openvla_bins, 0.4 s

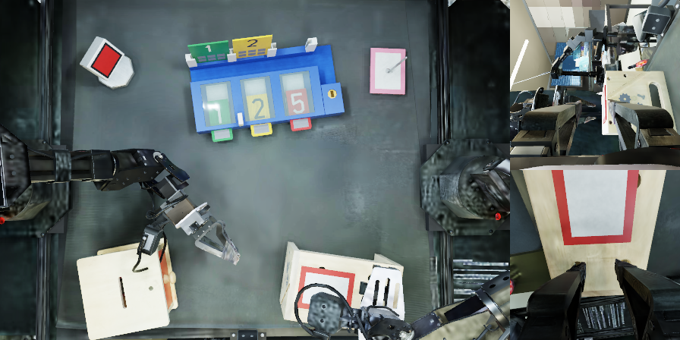R 193 228 687, -2 4 100, 16 -99 5, 29. L -38 154 695, 64 77 -2, -2 4 100, 28. Camera 853, 2 -5 -100

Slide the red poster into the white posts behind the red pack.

129 129 135 128 128 128 120 128 128 128 128 128 128 114
